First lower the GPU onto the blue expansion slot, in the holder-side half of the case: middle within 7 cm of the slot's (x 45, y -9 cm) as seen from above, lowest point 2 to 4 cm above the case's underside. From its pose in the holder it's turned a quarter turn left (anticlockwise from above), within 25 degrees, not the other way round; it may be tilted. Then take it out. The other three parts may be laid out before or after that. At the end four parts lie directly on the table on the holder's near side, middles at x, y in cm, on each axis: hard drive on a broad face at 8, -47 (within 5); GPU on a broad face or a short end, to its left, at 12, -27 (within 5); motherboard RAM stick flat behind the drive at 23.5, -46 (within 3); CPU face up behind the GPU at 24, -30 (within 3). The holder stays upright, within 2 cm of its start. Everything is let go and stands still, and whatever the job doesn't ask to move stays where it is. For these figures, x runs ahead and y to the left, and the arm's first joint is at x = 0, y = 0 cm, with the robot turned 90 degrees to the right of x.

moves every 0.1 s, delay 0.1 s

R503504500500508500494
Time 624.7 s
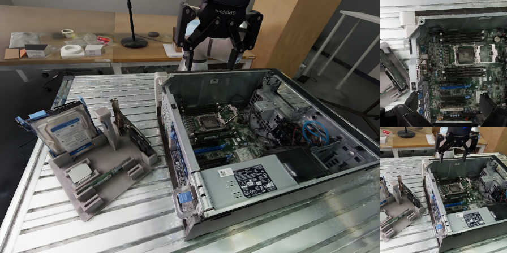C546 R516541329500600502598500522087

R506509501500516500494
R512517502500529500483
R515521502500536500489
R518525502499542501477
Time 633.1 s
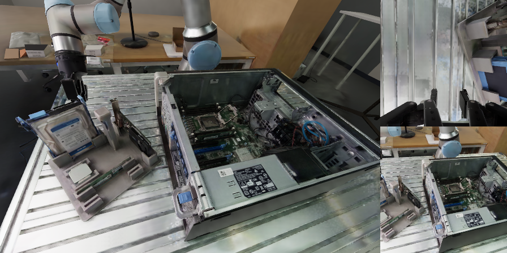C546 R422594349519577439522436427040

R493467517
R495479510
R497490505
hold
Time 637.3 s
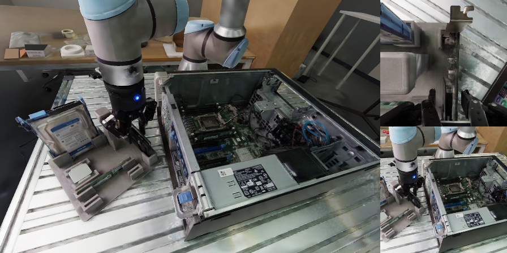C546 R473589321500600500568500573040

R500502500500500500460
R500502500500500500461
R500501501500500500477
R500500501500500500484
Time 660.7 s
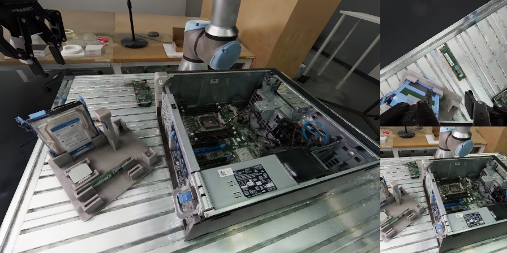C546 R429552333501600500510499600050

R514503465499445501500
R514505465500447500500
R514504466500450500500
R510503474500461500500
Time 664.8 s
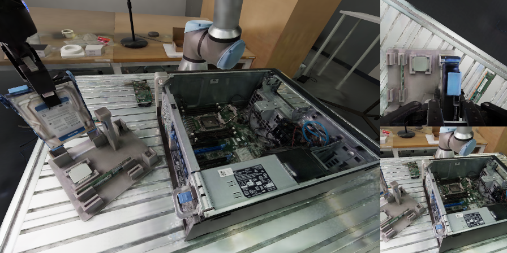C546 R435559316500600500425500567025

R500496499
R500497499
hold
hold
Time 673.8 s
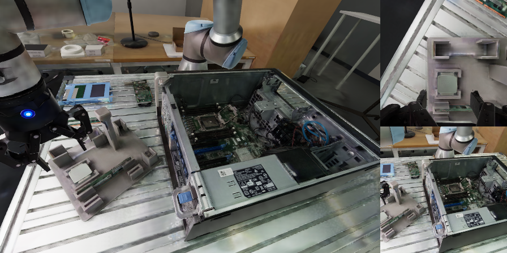C546 R444582297500600500568500573065

R500502501
R500502501
R500502501
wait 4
R500509500
R500518500
R500529500
R500534500
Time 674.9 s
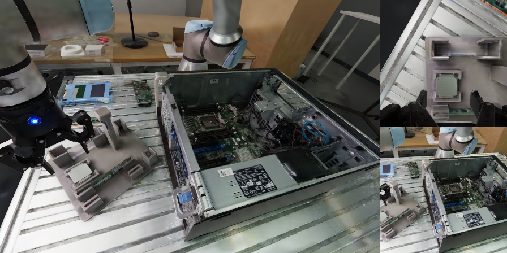C546 R444588297500600501568499573065

R500532500
R499526500
R499520500
R500518500
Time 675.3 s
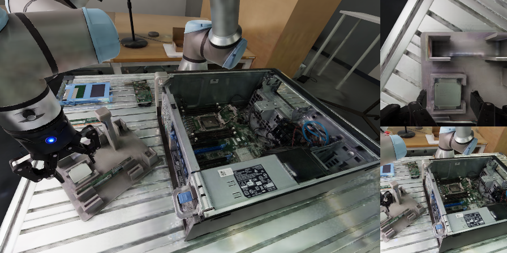C546 R444598297500600501569499573065

R500511500
R500504500
hold
hold
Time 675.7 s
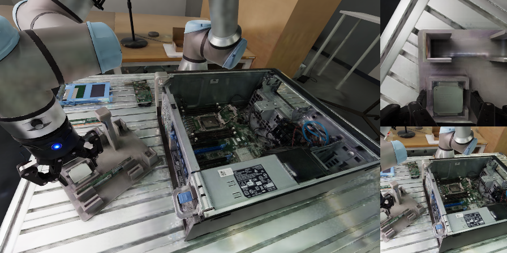C546 R444601297500600501569499573065

R500500499499500500460
R500501499499500500460
R500501499500500500460
R500500500500500500460
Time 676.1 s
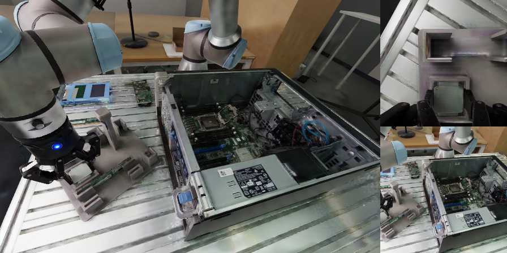C546 R444601297500600500569500573044

R500500500500500500460
R500500500500500500460
R500500500500500500460
hold
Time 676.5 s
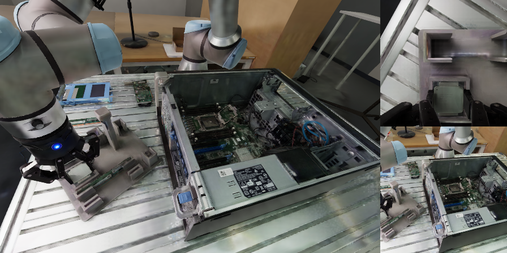C546 R444601297500600500569500573044

R500496500
R500492500
R500483500
R499477498
R499475498
R499477498
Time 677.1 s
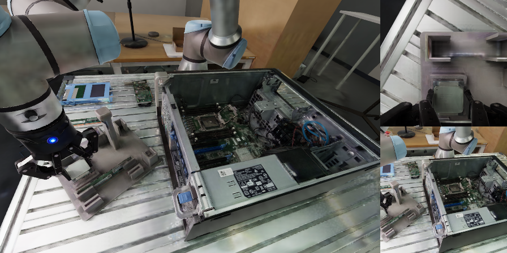C546 R444595297500600501569499573044

R500485499
R499491499
R500497499
R500498499
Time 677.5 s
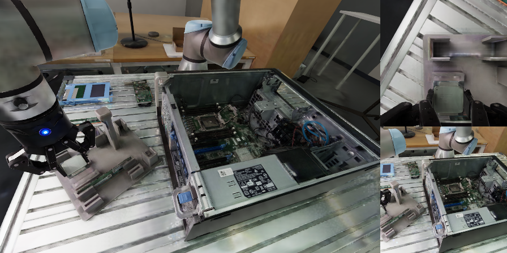C546 R444592297500600500569500573044

R500498499
R500498499
R500498499
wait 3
R494490504
R488480509
R472476525
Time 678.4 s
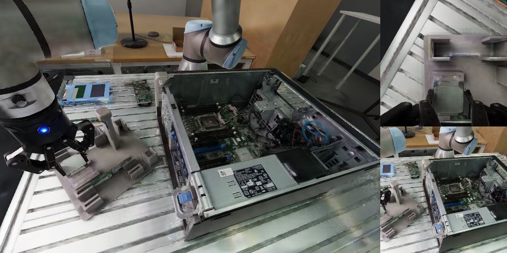C546 R442588298500600500568500573044

R462480538
R453490551
R452497554
R468503561
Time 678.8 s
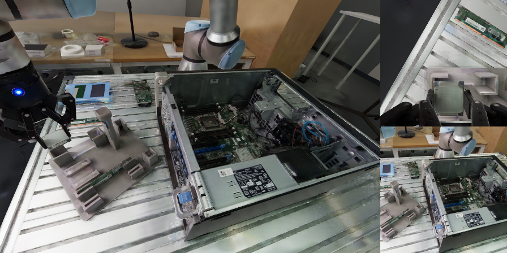C546 R425583316500600500569500573044

R485504566
R520506563
R540507554
R559508545500499500490
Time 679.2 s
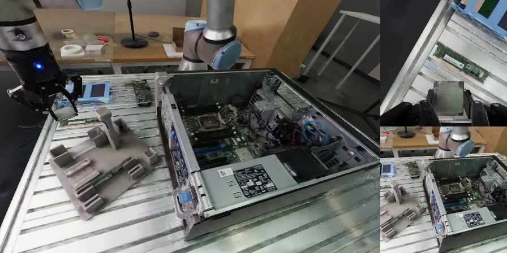C546 R430585335500600500568500573044

R559508543
R561508542
R560509542
R548524534500499500490
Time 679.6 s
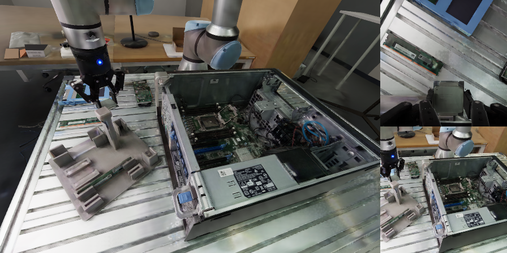C546 R454588352499600500568500574044

R536539526
R517541513
R508533506
R500523501
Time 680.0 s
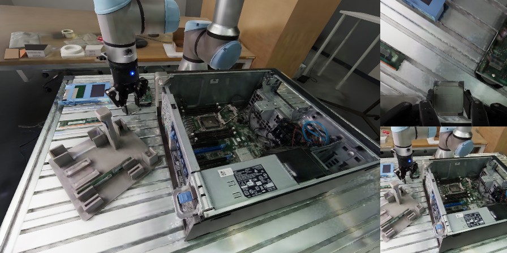C546 R460599357499600500567501574044

R502519502
R501510502
R501505502
R501501501
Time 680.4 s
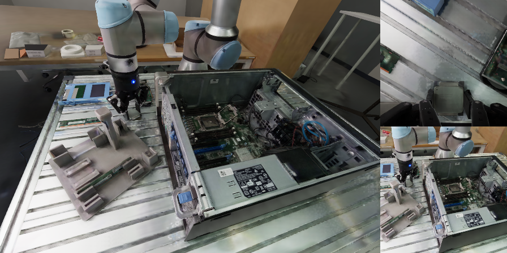C546 R460604357499600500567501574044

R501501501
R501501501
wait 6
R500500500500500500514
R500500500500500500509
R500497500500500500516
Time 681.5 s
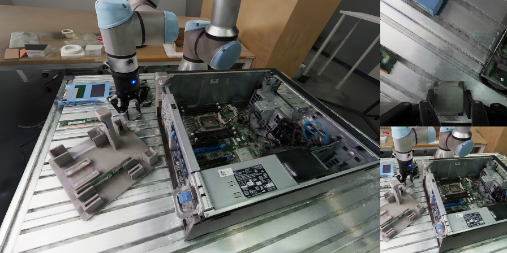C546 R461604357500600500567500574052

R500494500500500500511
R500484500500500500505
R498475499
R498456499
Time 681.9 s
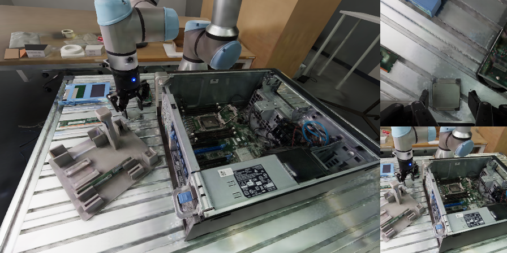C546 R461600358500600500567499574060

R498444498
R498444498
R499455498
R499476499
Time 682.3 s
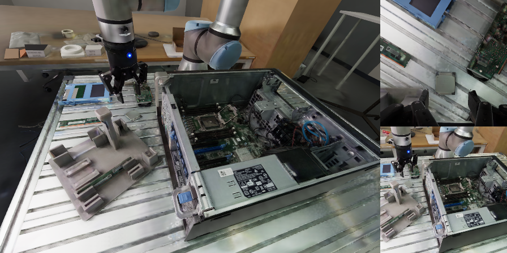C546 R461582358500600500567499574060

R499489499
hold
hold
hold
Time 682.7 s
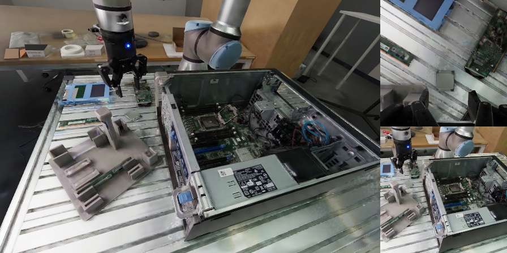C546 R461579357500600500567500574060

hold
hold
hold
hold
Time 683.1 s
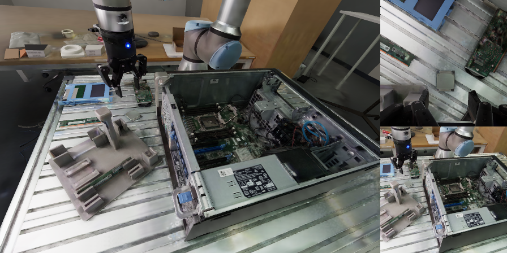C546 R461579357500600500567500574060

hold
hold
hold
hold
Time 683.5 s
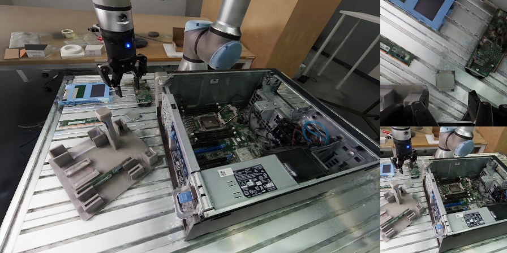C546 R461579357500600500567500574060

hold
hold
hold
hold
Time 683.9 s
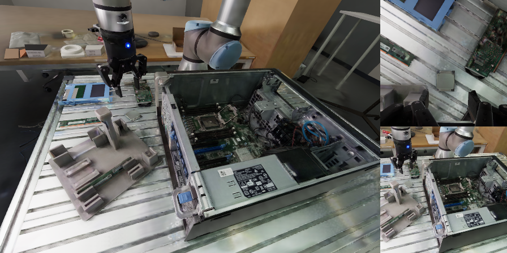C546 R461579357500600500567500574060

done
